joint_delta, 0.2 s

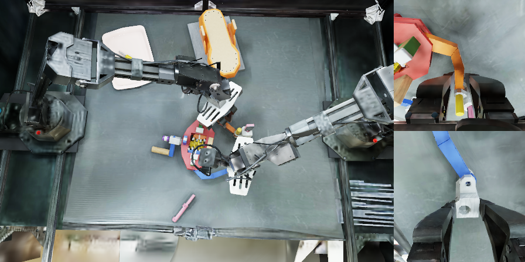R joints 21 15 13 0 62 31, -146 -108 51, 1 -2 -100, 99 -15 1, 28. L joints 6 31 -11 -12 57 -131, 3 -67 46, -16 -20 -97, 78 -63 1, 14. Camera -284 22 937, 28 0 -96, 2 -100 1

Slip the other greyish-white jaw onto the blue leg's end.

R499496506498495502472 L498506497499506501486
